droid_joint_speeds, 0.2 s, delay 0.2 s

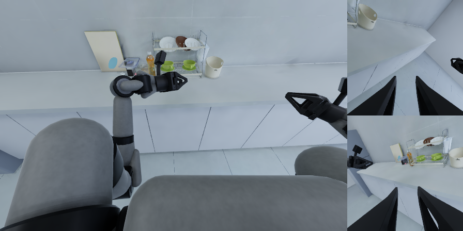R joints 25 35 63 -124 60 44 -70, 433 -368 286, 71 70 6, 69 -67 -27, 30. L joints -2 7 7 -138 63 78 -2, 522 26 297, 54 -81 -22, -63 -56 53, 30. Torso joints 689. Base. Camera 63 61 563, 70 1 -72, 0 -100 0

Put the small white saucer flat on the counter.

[0.00, 0.00, 0.00, 0.00, 0.00, 0.00, 0.00, 0.66, 0.00, 0.00, 0.00, 0.00, 0.00, 0.00, 0.00, 0.67, 0.000, 0.051, -0.008, 0.00]
